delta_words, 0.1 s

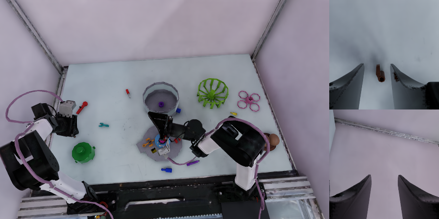R -66 733 382, -98 -11 18, 4 -95 -32, 36. L -457 894 393, 10 86 50, 98 0 -21, 37. Camera 923, -1 87 49, 100 1 0

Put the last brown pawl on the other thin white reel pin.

R right 0 close 1 L right 3 down 7 away 3 tipaway 0 close 2
